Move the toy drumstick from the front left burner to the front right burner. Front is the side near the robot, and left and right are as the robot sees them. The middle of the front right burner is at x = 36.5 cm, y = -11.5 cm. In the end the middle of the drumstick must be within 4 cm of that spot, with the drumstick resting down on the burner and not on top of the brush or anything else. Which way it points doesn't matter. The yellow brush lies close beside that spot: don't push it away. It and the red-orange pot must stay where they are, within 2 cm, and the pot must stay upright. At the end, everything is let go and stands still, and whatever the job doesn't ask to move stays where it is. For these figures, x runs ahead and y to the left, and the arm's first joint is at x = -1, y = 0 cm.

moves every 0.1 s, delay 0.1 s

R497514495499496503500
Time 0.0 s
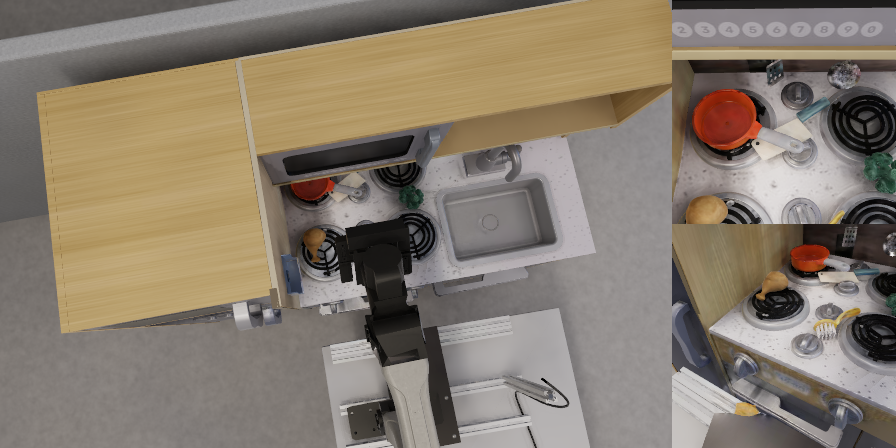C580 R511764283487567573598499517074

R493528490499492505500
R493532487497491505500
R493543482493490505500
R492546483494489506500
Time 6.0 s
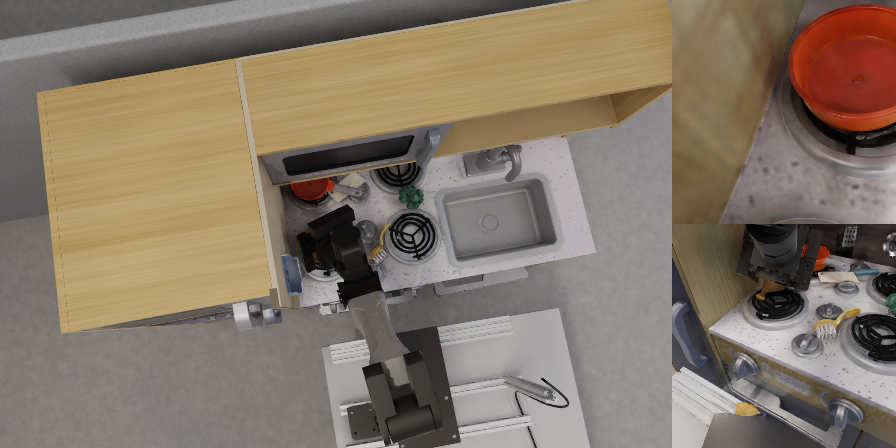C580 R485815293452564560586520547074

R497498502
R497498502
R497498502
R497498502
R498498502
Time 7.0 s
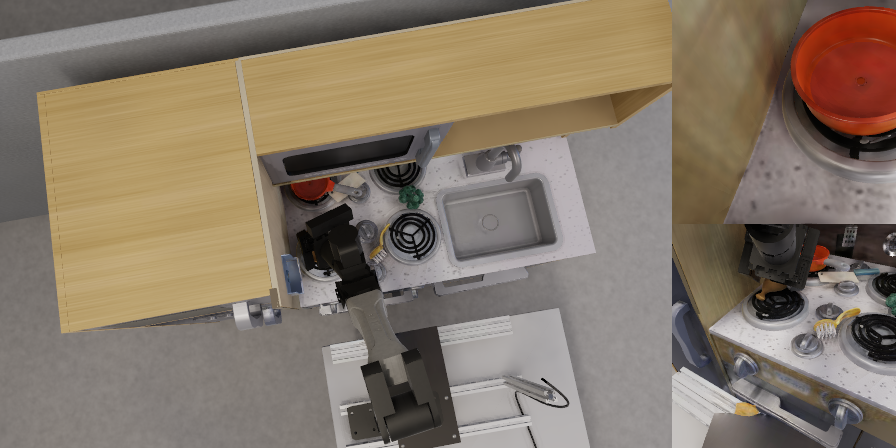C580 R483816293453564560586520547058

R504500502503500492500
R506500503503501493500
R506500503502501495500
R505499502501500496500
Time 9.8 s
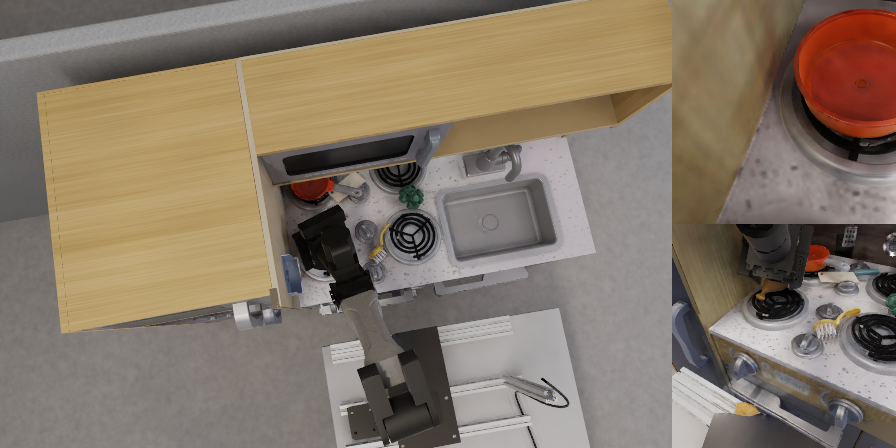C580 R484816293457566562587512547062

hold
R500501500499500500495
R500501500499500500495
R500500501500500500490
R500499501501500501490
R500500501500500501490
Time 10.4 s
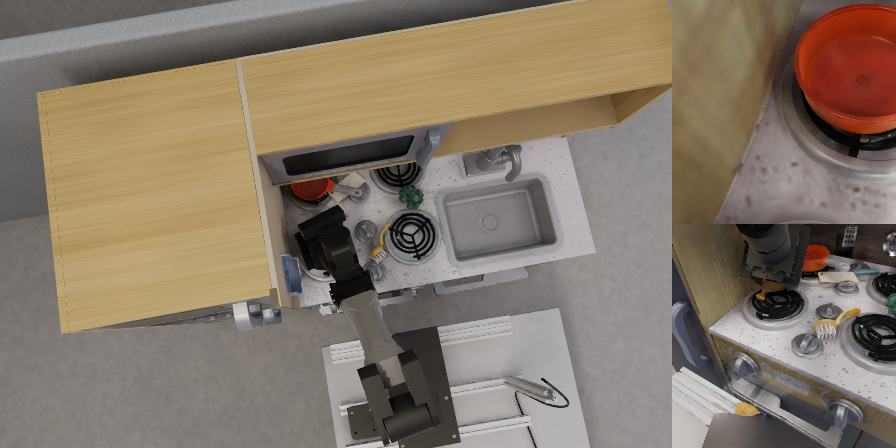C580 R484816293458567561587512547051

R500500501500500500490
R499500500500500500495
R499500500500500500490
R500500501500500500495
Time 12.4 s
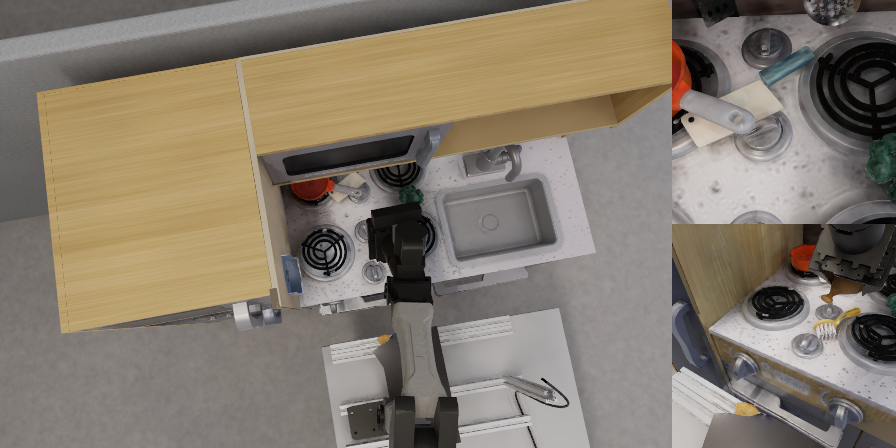C580 R522805296482569570598506520046

R539509501500505499500
R530511500499504499500
R522518499
R516524498497498501500
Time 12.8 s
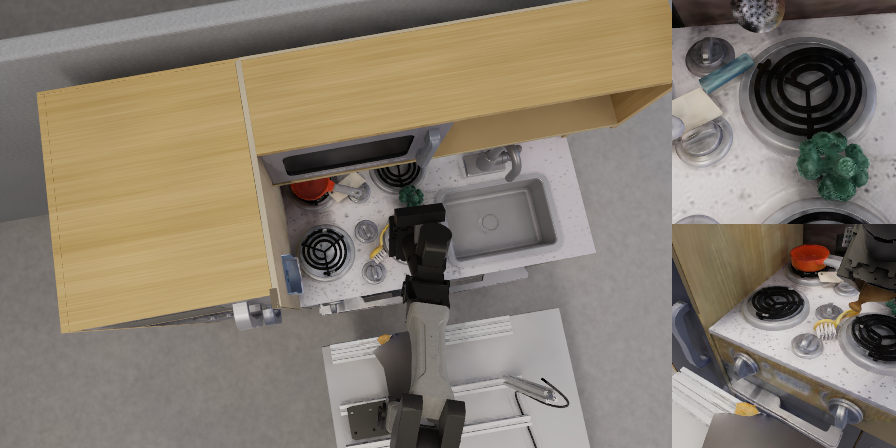C580 R534804298489566574599503513046

R516528497496498501500
R513528494496497502500
R508525493496497502500
R504526492495497502500
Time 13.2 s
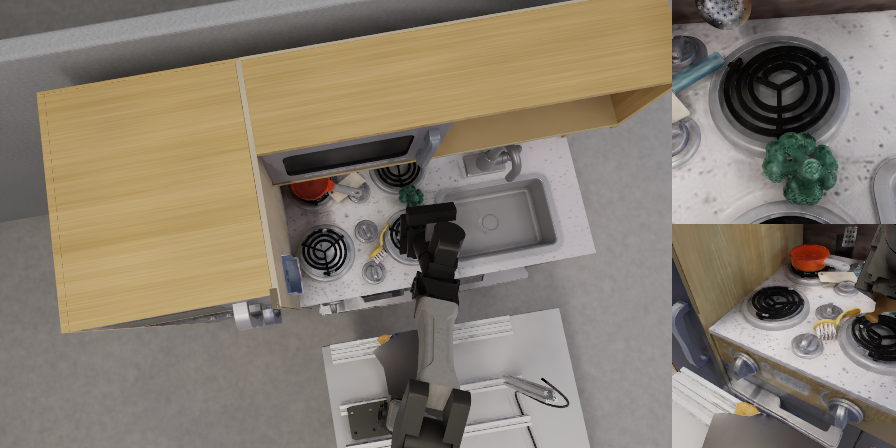C580 R539807299489566575599502512046

R500527491495498502500
R499529490494498502500
R499529489494499503500
R500529489494499503500
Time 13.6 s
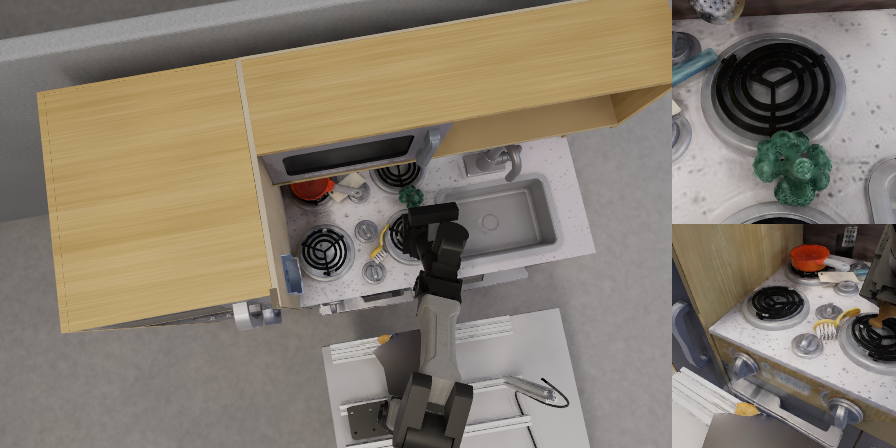C580 R541809300489565575599502514046

R500528489494499503500
R499525489495499502500
R498522489495499502500
R498520489495499502500
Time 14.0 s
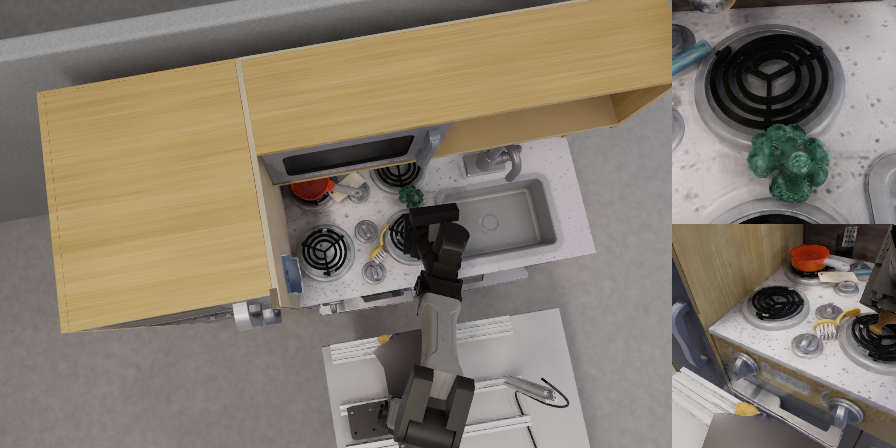C580 R541811300489565575599502514046

R498520490495499503500
R498519490495499503500
R497520489494499503500
R497517490495499502500
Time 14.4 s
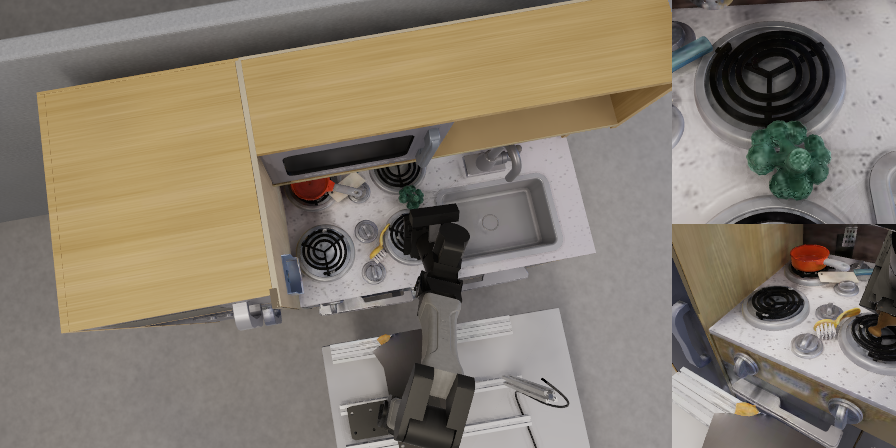C580 R541813299488566574599503514046

R498509494497499501500
R499503498
R500501500
hold
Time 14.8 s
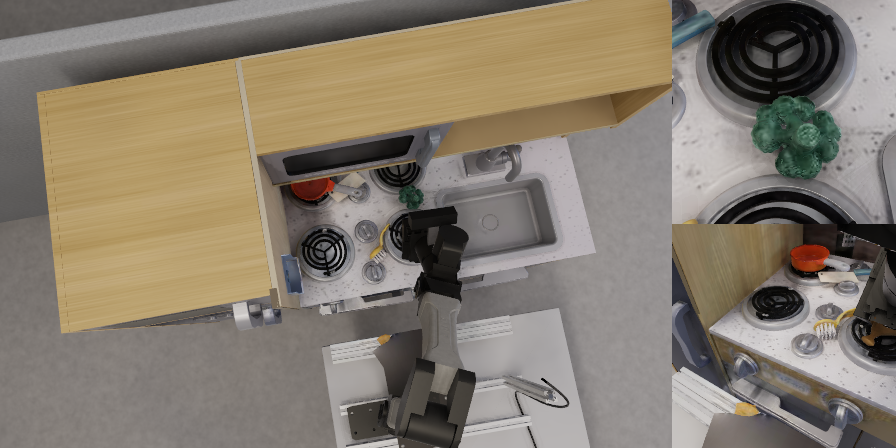C580 R540816297486568572599504515046

hold
hold
hold
hold
R501499500500500500529
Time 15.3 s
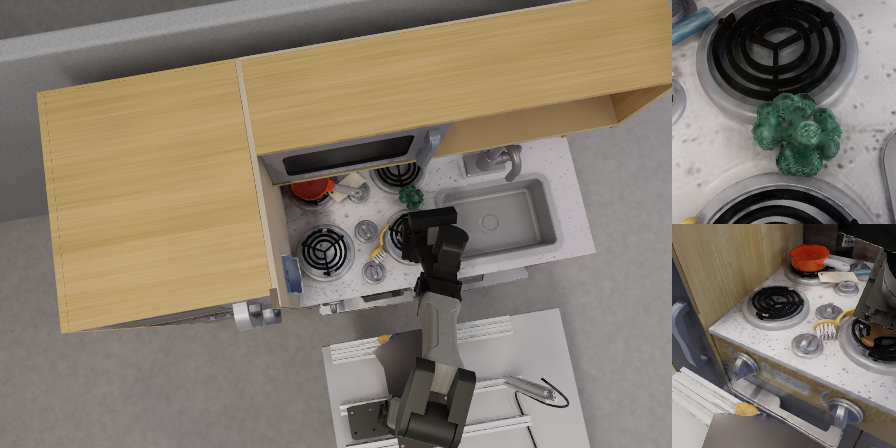C580 R540816297486569572599505515046

R501499500500500500529
R501498501500500500520
R500498501
R502487498499500499500
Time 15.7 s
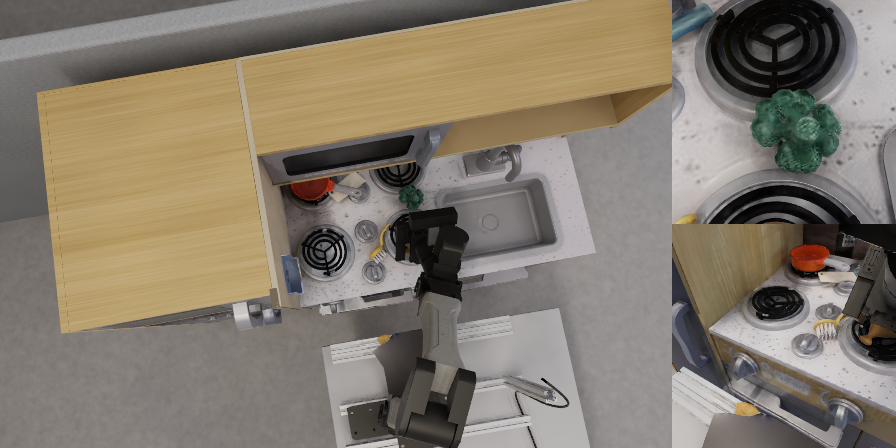C580 R541817296486569571599505515075

R504477494496500498500
R506462486494500498500
R510448485495500496500
R513437487498500494500
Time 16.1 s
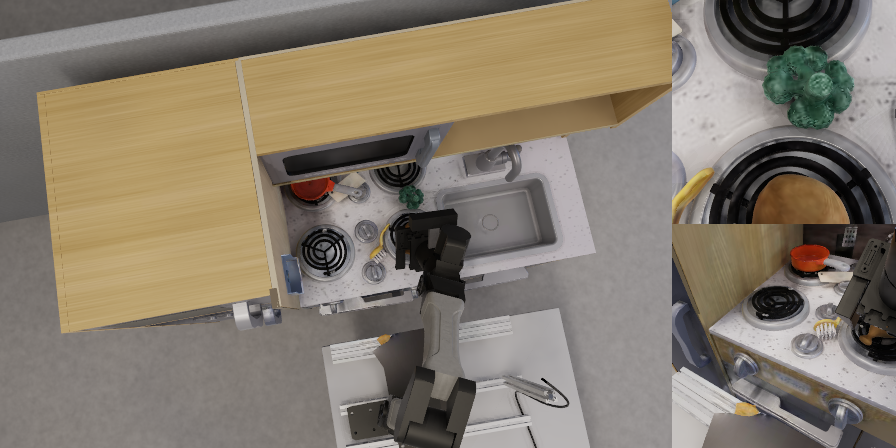C580 R540815288484579559598510515075

R515433489499499493500
R516436485498499492500
R516441482497500492500
R513457492501500492500
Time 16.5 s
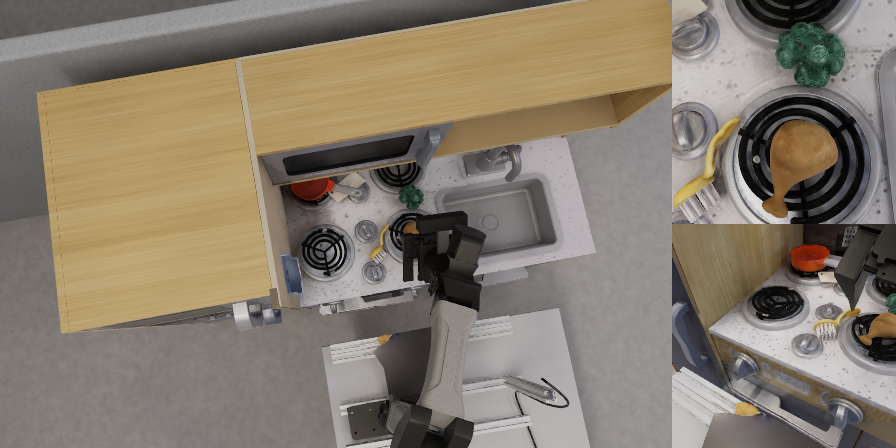C580 R542798279483586548598511515075

R511471503505500493500
R508482505505500495500
R506487503504501496500
R506486504504501496500
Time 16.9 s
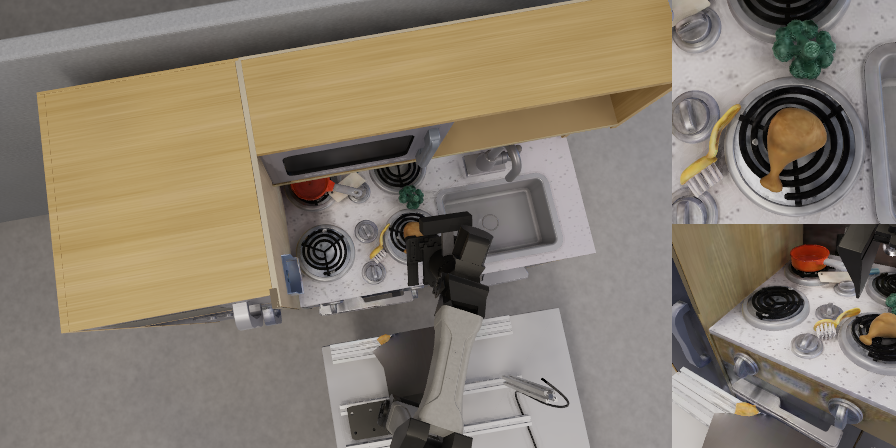C580 R543793277485587547598508516075

R506486504505501496500
R505487504504501497500
R503490503503501498500
R502495502
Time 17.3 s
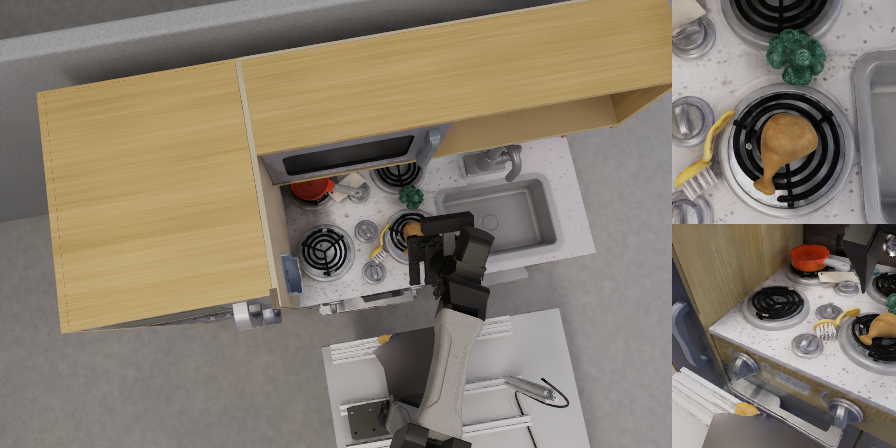C580 R545790278488586550599505515075

hold
hold
hold
hold
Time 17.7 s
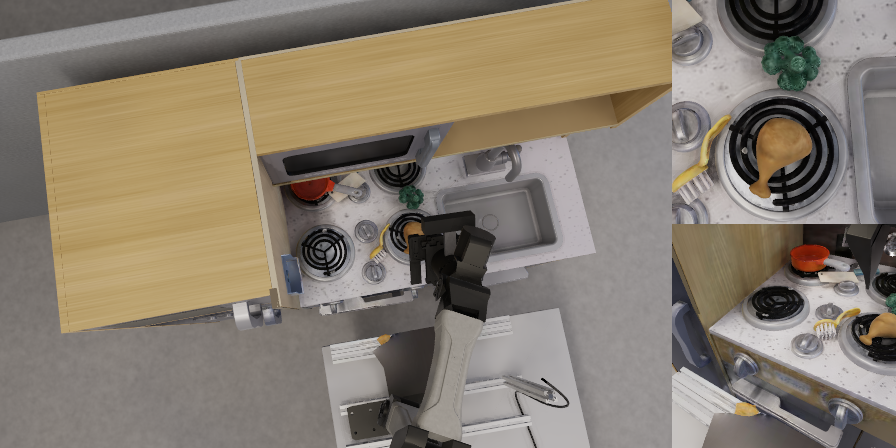C580 R545789278489586550599504515075

hold
hold
hold
hold
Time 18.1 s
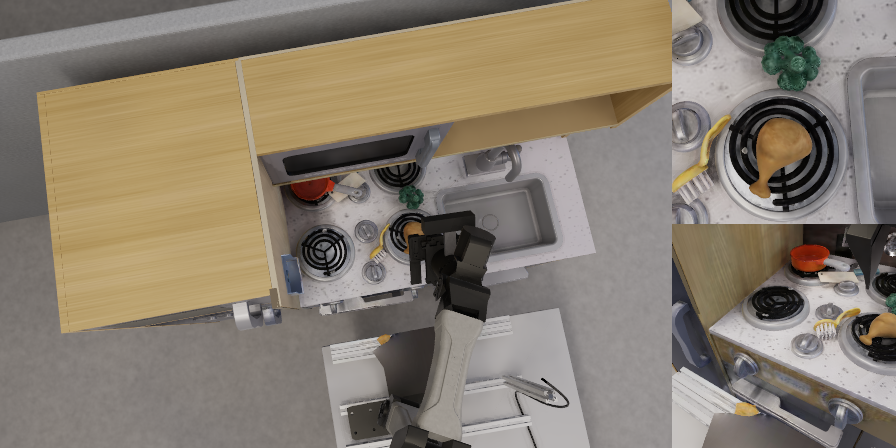C580 R545789278489586550599504515075

hold
hold
hold
hold
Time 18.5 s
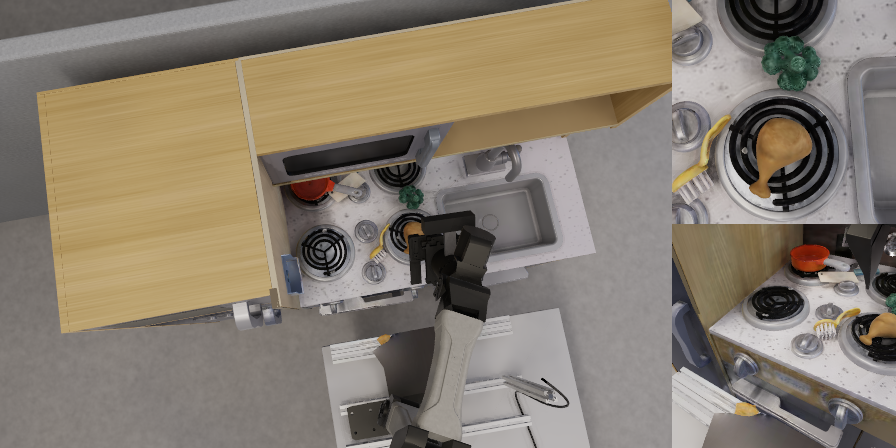C580 R545789278489586550599504515075

hold
hold
hold
hold
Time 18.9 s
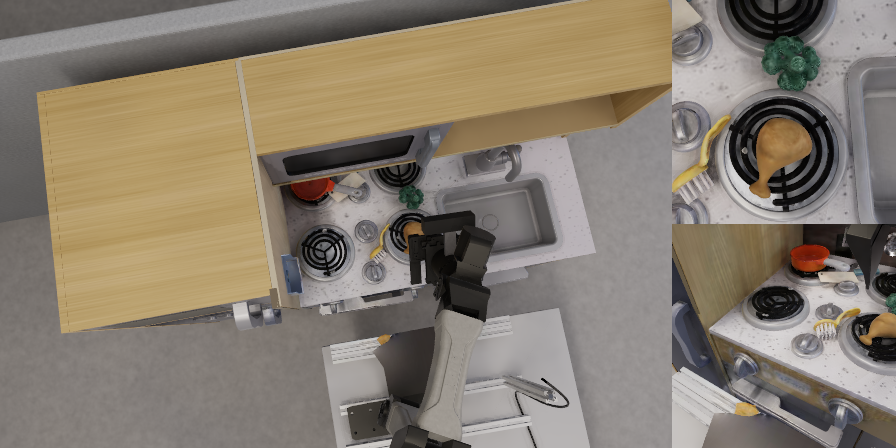C580 R545789278489586550599504515075

done
